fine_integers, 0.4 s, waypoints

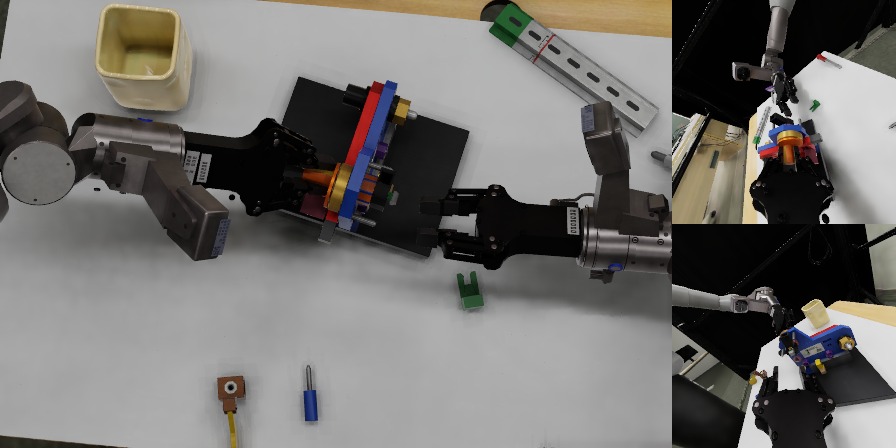R 361 -77 119, 0 100 -10, 82 -5 -58, 37. L 393 34 129, 8 -91 -41, -79 19 -58, 18. Camera 149 -7 1087, 20 2 -98, 10 -99 0
36109,-7668,11852,-15271,-7935,-7116,3735,39295,3444,12942,10882,-20630,13972,1800

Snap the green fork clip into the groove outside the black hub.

35256,-9241,11670,-13941,-13087,-6811,3781,39288,3447,12944,10891,-20605,13965,0
